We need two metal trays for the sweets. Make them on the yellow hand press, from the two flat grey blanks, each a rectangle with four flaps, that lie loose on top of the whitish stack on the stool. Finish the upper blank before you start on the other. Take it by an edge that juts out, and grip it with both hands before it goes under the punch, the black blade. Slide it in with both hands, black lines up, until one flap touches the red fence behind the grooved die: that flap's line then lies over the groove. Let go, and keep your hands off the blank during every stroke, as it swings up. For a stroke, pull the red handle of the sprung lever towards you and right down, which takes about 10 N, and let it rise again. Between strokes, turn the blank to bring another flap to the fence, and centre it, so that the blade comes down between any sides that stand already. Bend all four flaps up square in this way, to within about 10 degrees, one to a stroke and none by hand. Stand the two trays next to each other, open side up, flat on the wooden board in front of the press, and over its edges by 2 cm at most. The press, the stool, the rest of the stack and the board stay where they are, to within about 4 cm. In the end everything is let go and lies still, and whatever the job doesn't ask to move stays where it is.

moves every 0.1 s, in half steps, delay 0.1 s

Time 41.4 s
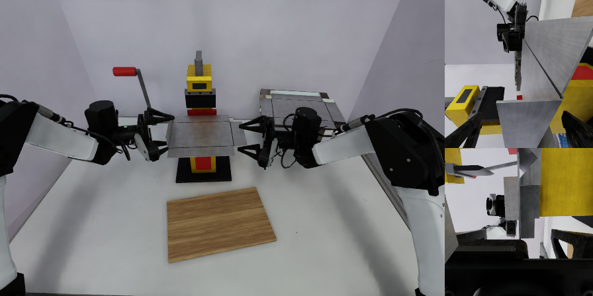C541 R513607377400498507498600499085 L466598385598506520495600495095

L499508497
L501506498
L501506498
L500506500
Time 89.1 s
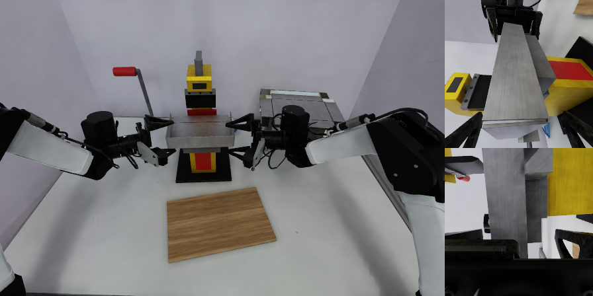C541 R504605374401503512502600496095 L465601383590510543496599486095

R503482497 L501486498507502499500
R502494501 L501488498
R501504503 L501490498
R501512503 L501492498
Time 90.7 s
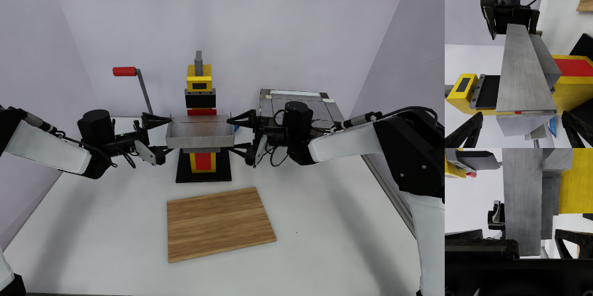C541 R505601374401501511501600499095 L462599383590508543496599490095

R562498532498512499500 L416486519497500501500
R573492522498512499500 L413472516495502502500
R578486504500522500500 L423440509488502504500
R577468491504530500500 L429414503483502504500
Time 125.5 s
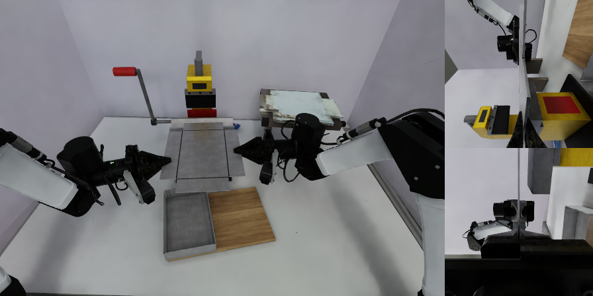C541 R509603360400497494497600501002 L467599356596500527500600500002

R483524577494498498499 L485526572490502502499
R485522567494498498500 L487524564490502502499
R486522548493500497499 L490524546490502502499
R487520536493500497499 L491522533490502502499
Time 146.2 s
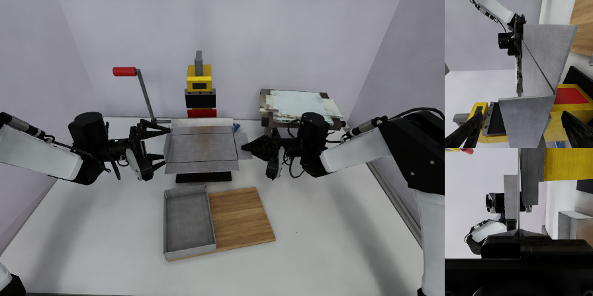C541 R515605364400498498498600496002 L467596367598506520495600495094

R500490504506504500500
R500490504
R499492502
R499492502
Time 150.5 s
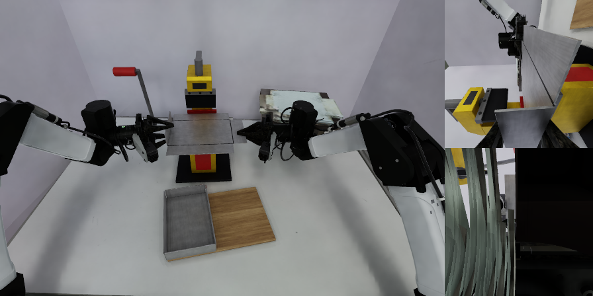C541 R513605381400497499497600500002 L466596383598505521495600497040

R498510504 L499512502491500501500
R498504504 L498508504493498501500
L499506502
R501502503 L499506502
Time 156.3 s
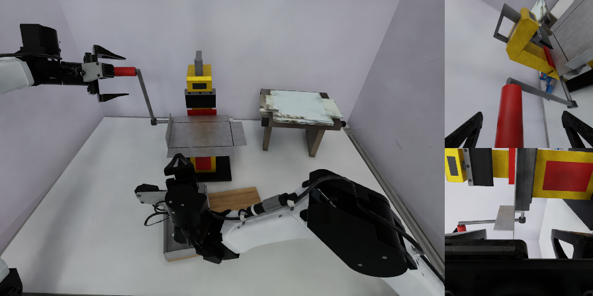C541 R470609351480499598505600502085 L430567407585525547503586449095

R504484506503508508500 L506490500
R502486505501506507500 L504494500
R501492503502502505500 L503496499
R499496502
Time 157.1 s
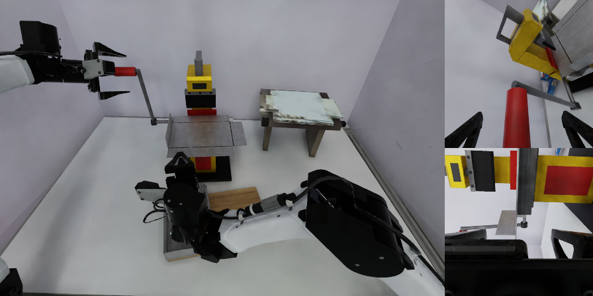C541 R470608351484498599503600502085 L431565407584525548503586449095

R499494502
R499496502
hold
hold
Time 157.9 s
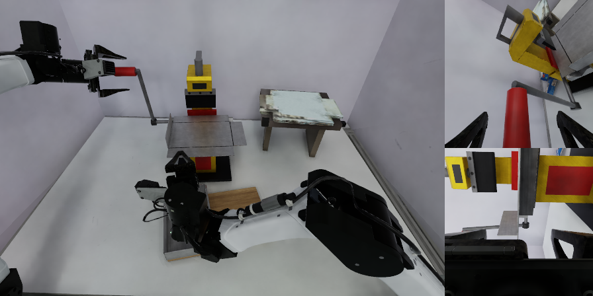C541 R471608352484497599502600503085 L431565407584525548503586449083

L500500500500500500460
L500500500500500500460
L500500500500500500466
L502508496496500498476
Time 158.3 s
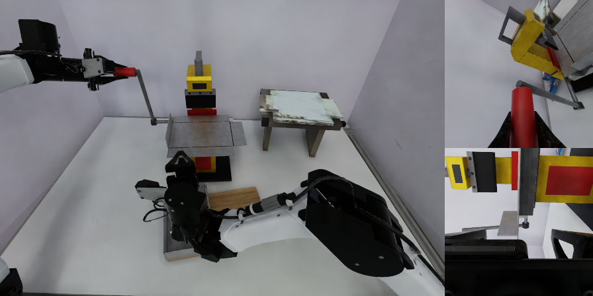C541 R471608352484497599502600503085 L431564408584524548503587451025

L502508496496502498476
L502508496496502498476
L501512477
L503518456
L504532422
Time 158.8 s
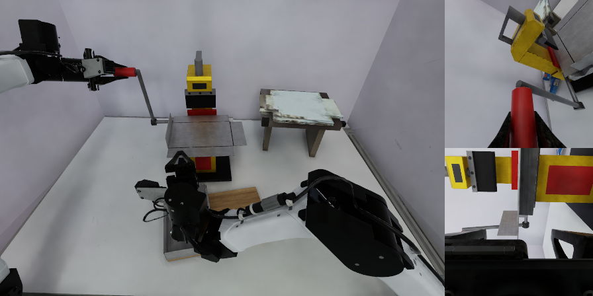C541 R470608352484497599502600503085 L431564407584524548503588452025

L508542397494500500490
L508552393494500500490
L506556401
L506558412
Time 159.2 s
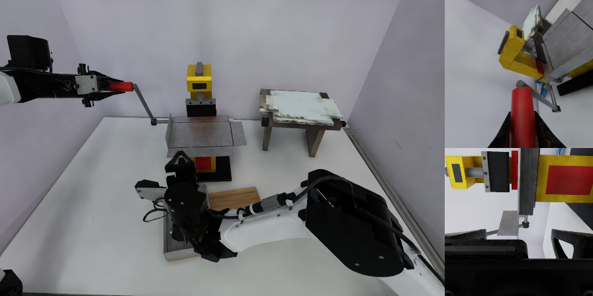C541 R470608352484497599502600503085 L432568394584524548503587451025

L507562416
L506572418
L507586410
L508616397490504498490
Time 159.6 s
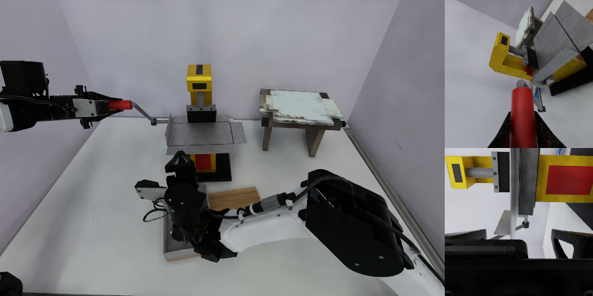C541 R470608352484497599502600503085 L433577382583523551503589455025

L508634397486506496490
L507648410486508496490
L507656421486508496490
L506660438484508496490
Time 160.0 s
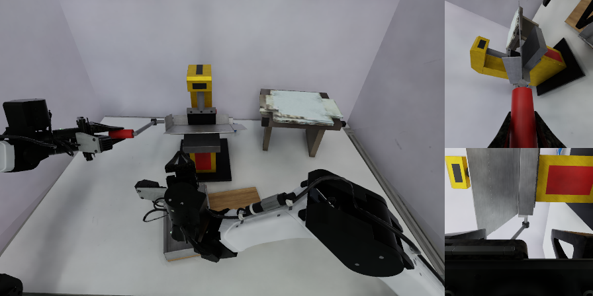C541 R470608352484497599502600503085 L433591372582522552503590457025

L505670446483508495490
L504668458476508495490
L502658468476506496490
L502614475479504498490
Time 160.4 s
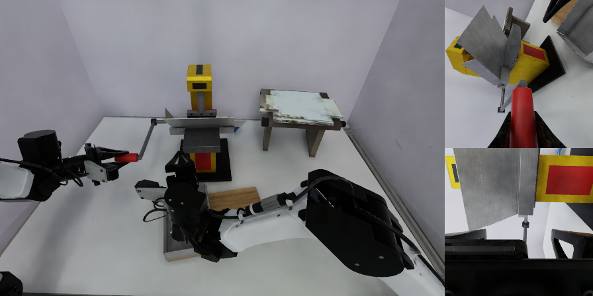C541 R470608352484497599502600503085 L434608367584519551503592461025

L500500500500500500490
L500500500500500500490
L497492501491494501490
L496500500490492502490
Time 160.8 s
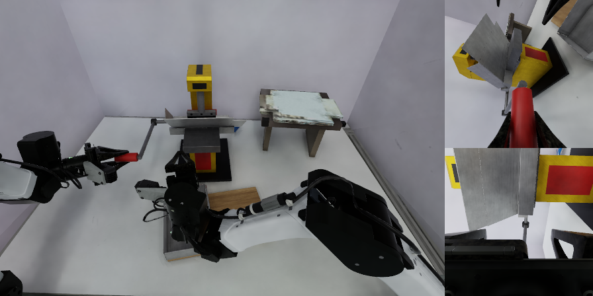C541 R470608352484497599502600503085 L434606367585516550503594466025

L497512501489496500490
L497468503470496500490
L497420507451496499490
L497382529455496499490
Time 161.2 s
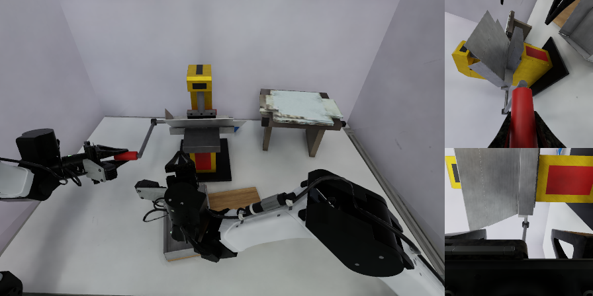C541 R470608352484497599502600503085 L434606367585517551503593463025

L493368547470496500490
L493412558468498500490
L494436560467502497490
L492432583476504496490
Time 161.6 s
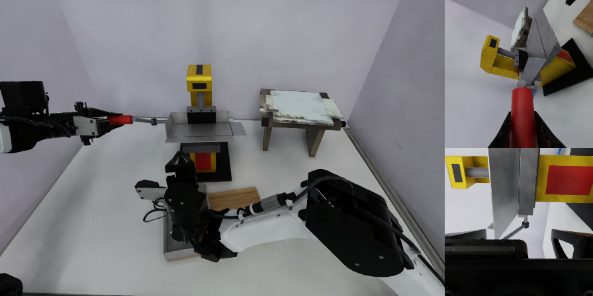C541 R470608352484497599502600503085 L433583377583523552503589455025

L491438596480504496490
L490458598482504497490
L491472596482504497490
L492490583484504498490
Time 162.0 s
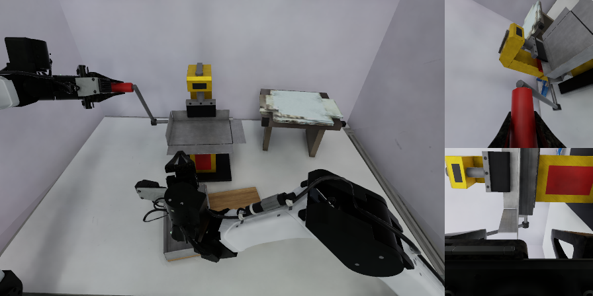C541 R470608352484497599503600503085 L432568394583524551504588453025

L492502570484504498490
R508500512499504502500 L492514544484504498490
R516500524499506502500 L493520527484504496490
R533500546499512502500 L494524508486504496490
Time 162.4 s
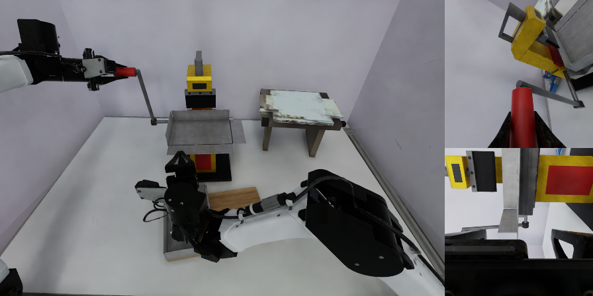C541 R471608352484498599503600503085 L431564408583525550504587451025

R547498565499516502500 L496524505488502497490
R552498569499516502500 L496524505490502498490
R550496566499516502500 L496524505490502498490
R537496548501512503500 L496524505490502498490
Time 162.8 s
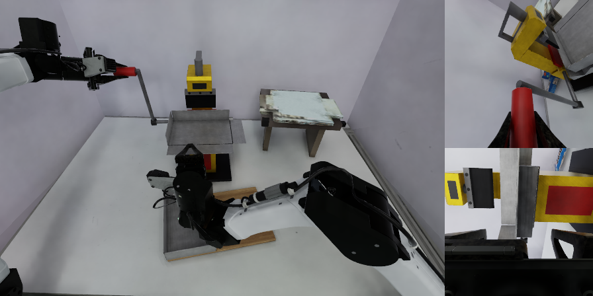C541 R477609361491498600504600502085 L431564408583526550504586450025

R525494530500508504500 L496524505492502499490
R510494513 L496524505492502499490
R502494505 L496522505494502500490
R499494502 L496522505494500500490
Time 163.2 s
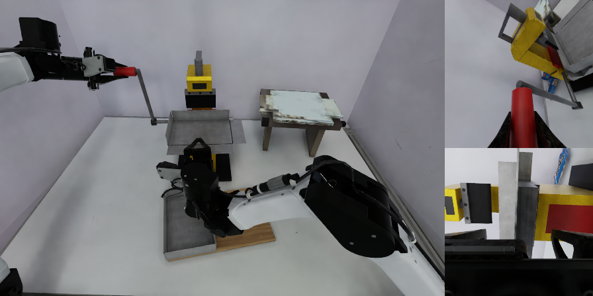C541 R481609366496498600505600502085 L431564408584525548504586449025

R499494502 L496522505494498500490
R499494502 L496522505494496500490
R499494502 L496522505493496501490
R499494502 L496522505493496501490
R499494502 L496520505493496501490
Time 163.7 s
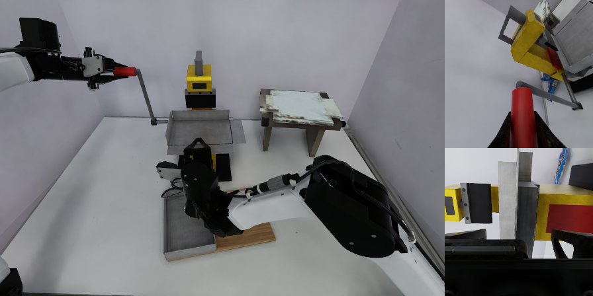C541 R481609366496498600504600502085 L431564408585525547503586449025

L496520505493496501490
L496520505494496500490
L497520503493496501490
L496520505493496501490
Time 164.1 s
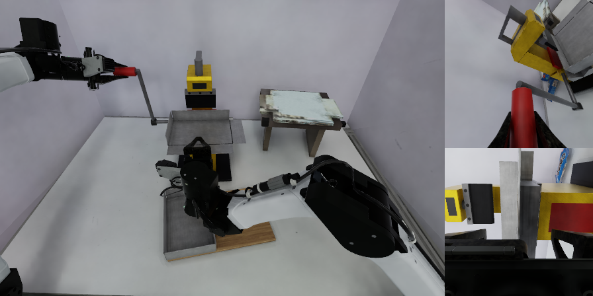C541 R481608367496498600502600502085 L431564408585525547503586449025

L496520505493496501490
L497520503493496501490
L497520503494498500490
L497520503494498500490
L497520503494498500490
R500500500501500498460 L497520503493496501540
R500500500501500498460 L497520503493496501540
R500502500501500498460 L497518503493498501540
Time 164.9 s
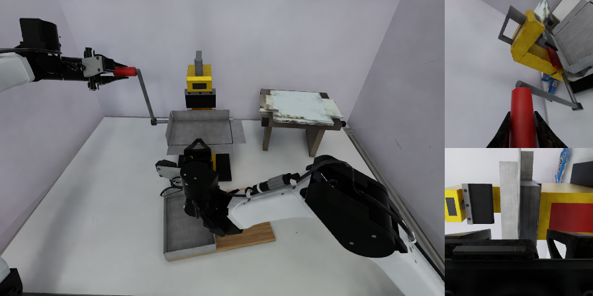C541 R481608367496498600502600502060 L431567409584526547504584447043

R500500500501500498460 L500480496506500500535
R502500501501500498460 L502450490515502500530
R500500500501500498478 L505444489517502501519
L504440491518502499500
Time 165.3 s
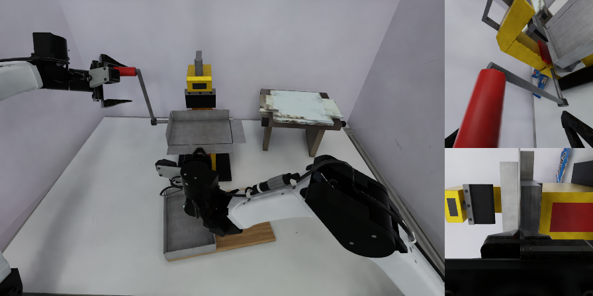C541 R481607367496498600501600503002 L430575410583530546504580440094

R503504499 L504442491518502499500
R503504499 L504444491517502501500
R503504499 L503450493515502500500
R502496496 L493462491511502500500
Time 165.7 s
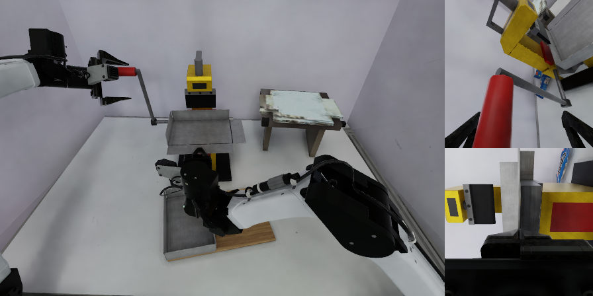C541 R481607367496497600501600503002 L430571409583529547504582443095

R501488492 L483478489507502499500
R502474479500500500499 L463484480
R504460465 L444482468
R508448443500498504499 L448490453504506502500
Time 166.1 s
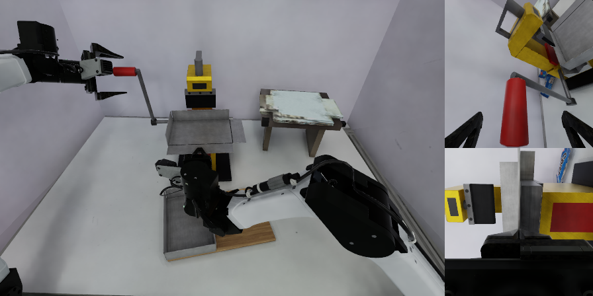C541 R481607367496497600502600503002 L427565408583526549505584447095

R513438421501498507499 L464502440504510502500
R515432400505492515499 L507530425510520502500
R518426393507486520499 L540556415514526504500
R530424396509470525499 L560576408523528503500
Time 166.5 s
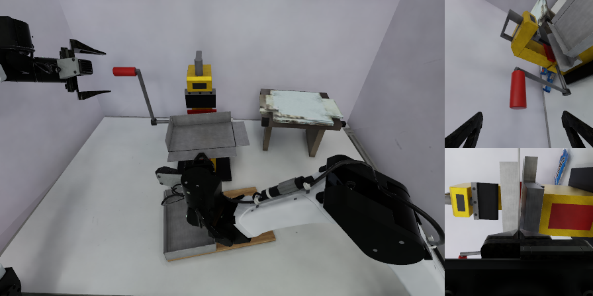C541 R483605357493499600507600501002 L421563399583525549503587451095

R542420405509458530499 L569578407533530505500
R547420429510440532499 L571574402538530503500
R542416446511428535499 L568566403540530502500
R533420473511420535499 L565562401539526499500
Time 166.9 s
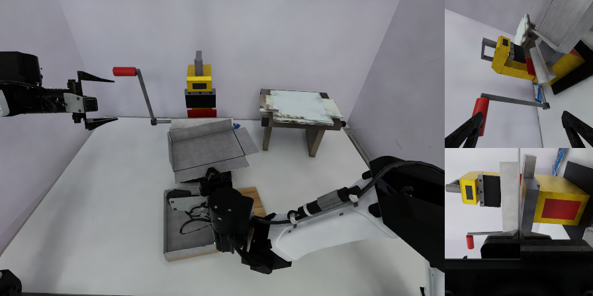C541 R491604343474501597510600501002 L430575383588522542496591460095

R528426494512414533499 L562562402538524498500
R520432508512412529499 L567562402534522497500
R515434511513406527499 L570558404529520497500
R503432508515402526499 L577556404526516495500
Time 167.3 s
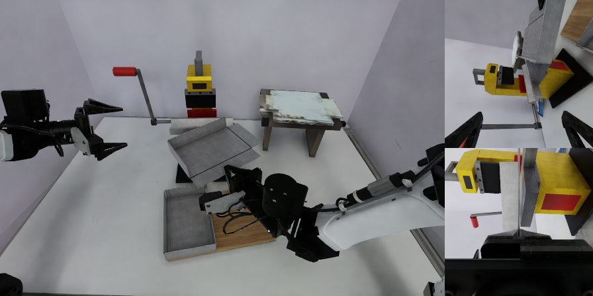C541 R501604344447503585507600501002 L438583368591516537494596474095

R494430504515396526499 L578552407521514496500
R488434502516394524499 L576550417519508495500
R483440499517392522499 L573546428515502495500
R472450504514394519499 L559538451512498496500
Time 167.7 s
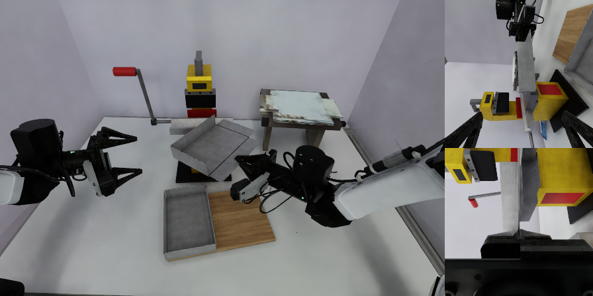C541 R509604354418503557504600499002 L452592348596510527493599486095

R473462502512394514499 L543530468508494497500
R477480493507406509499 L536518497505492498500
R483500489498416504499 L532518516501490498500
R487516479494436500499 L553522529496490500500
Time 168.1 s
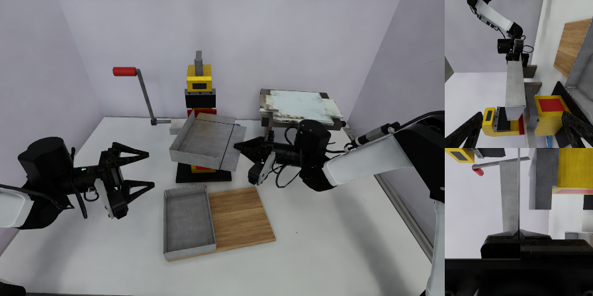C541 R509601361402497520498600503002 L460593341597506524495600494095

R489522478490454498499 L571528538493490501500
R492514477492470499499 L577520543493490501500
R494504484496482500499 L571508547497490501500
R495494491497488501499 L550506542497488501500
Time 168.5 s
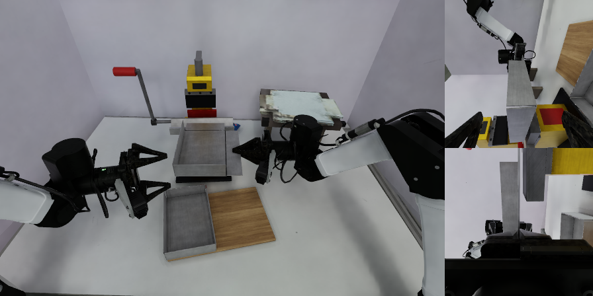C541 R509605360400499500499600499002 L471595342597507522495600493095

R494492498499492502499 L532510537497488503500
R494492500499494502499 L518516529494490504500
R496492500 L511522522492492503500
R496494500 L508526518491492505500
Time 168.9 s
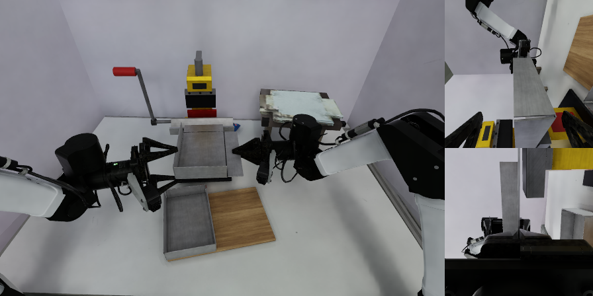C541 R508604359400499497499600499002 L475592345597505525496600495095

L508530516490494504500
L506530516491494505500
L507530514491496505500
L505524513492496503500
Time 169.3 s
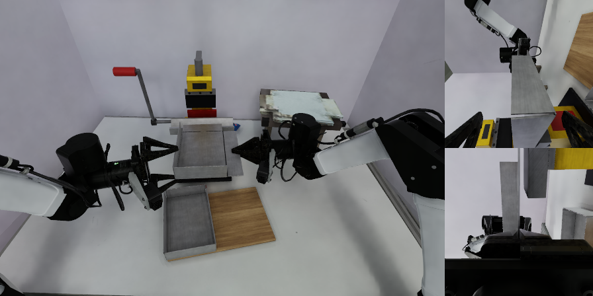C541 R508604359400498495498600499002 L475593346596505526496600495095

R500496500 L505514509495496502500
L503504503
hold
hold
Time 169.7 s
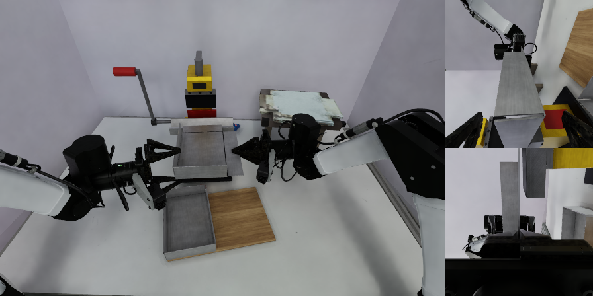C541 R508604359400498495499600497002 L476596348596508528494599491095

hold
hold
hold
hold
